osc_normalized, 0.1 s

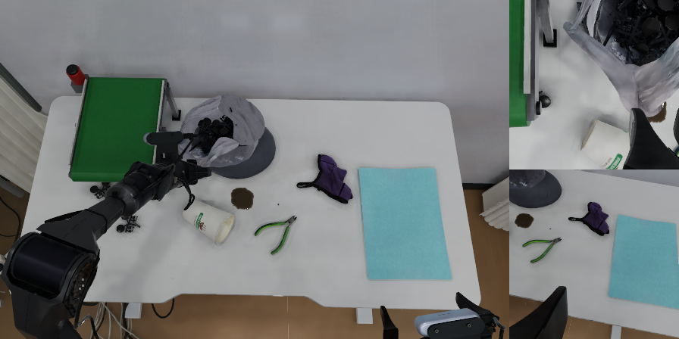R 90 -286 355, 75 9 -66, 16 -99 5, 125. L 404 152 208, 44 -18 -88, -3 -98 19, 27. Camera 43 -4 1116, 37 0 -93, 0 -100 -1

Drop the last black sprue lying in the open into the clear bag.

[0.000, 0.000, 0.000, 0.000, 0.000, 0.000, -1.00, -0.054, 0.060, -0.013, 0.021, -0.010, -0.010, 0.55]
